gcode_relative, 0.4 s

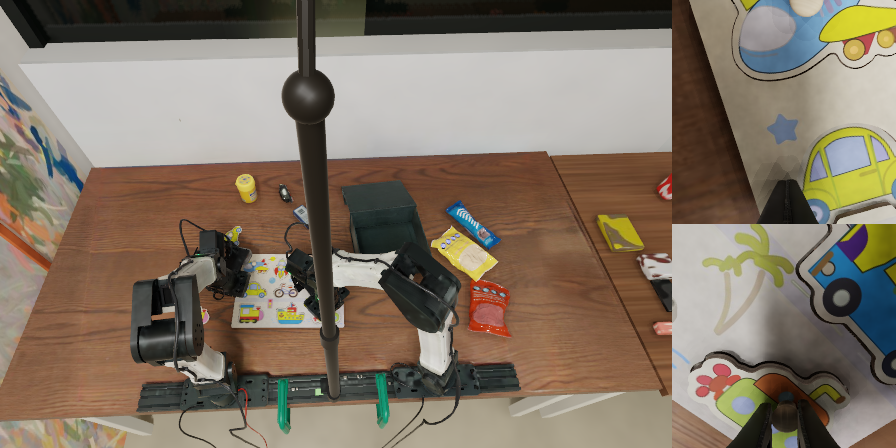R 191 4 25, 0 1 -100, 68 -73 0, 12. L 273 241 20, 26 -17 -95, -32 -95 8, 0. Camera -199 1 997, 56 -3 -82, -5 -100 0

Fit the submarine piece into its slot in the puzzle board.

T1 G91 G1 X0.2 Y-0.5 Z-0.1 A0.0 B0.0 C0.0 S0.0
